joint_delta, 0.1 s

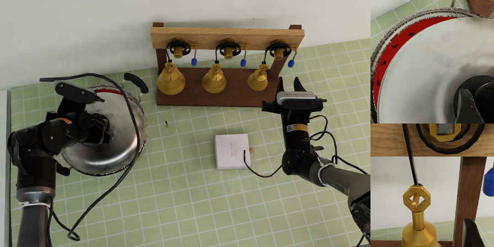R joints 21 106 -41 35 -56 -17, 457 -247 159, 97 -17 -18, -17 -99 2, 32. L joints -2 91 -81 -17 58 35, 401 229 227, 44 -28 -85, -50 -87 2, 36. Camera 95 74 987, 33 -5 -94, -15 -99 0

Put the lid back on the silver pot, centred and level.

R500500500500500500501 L510526462498489511464
